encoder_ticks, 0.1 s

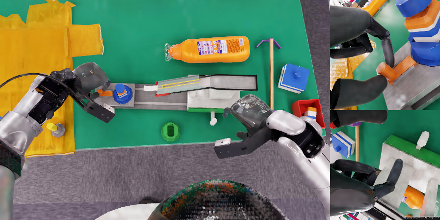R joints -14 -35 29 -116 43 50 4, 314 -193 133, -1 17 -99, 84 54 9, 54, tips 25 112 133, 35 139 156, 23 95 76, -2 102 77, -25 106 74. L joints -49 26 -63 -53 -53 -17 -28, 447 226 38, -5 6 -100, -72 69 8, 14, tips 43 -132 95, 47 -123 143, 20 -97 66, 0 -104 68, -17 -108 66. Camera 145 9 985, 24 0 -97, -1 -100 0
1893,1652,2380,724,2541,2614,2096,54,25,112,133,35,139,156,23,95,76,-2,102,77,-25,106,74,1491,2342,1329,1442,1446,1854,1733,14,43,-132,95,47,-123,143,20,-97,66,0,-104,68,-17,-108,66

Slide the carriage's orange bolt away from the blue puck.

1893,1652,2380,724,2541,2614,2096,52,25,111,133,35,139,156,23,95,76,-2,102,77,-25,106,74,1490,2350,1330,1451,1446,1863,1719,8,43,-132,95,47,-123,143,20,-97,66,0,-104,68,-16,-108,66
